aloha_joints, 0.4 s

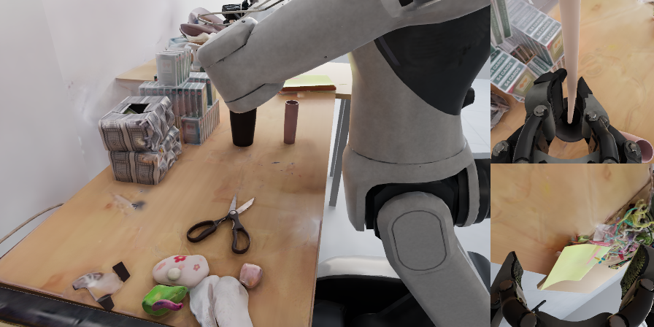R joints -93 39 79 -114 -9 -11 48, 376 -493 254, 26 -30 -92, 69 -61 39, 116. L joints 21 -93 -5 -95 35 41 -39, 368 -263 253, 52 -67 -52, -78 -62 2, 10. Camera 132 714 484, 18 -85 -50, -98 -22 1
[0.368, -1.619, -0.090, -1.653, 0.611, 0.722, -0.683, 0.08, -1.620, 0.684, 1.374, -1.982, -0.149, -0.186, 0.842, 0.96]

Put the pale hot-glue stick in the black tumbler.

[0.509, -1.605, -0.048, -1.573, 0.670, 0.665, -0.577, 0.00, -1.620, 0.684, 1.374, -1.982, -0.149, -0.186, 0.842, 0.97]
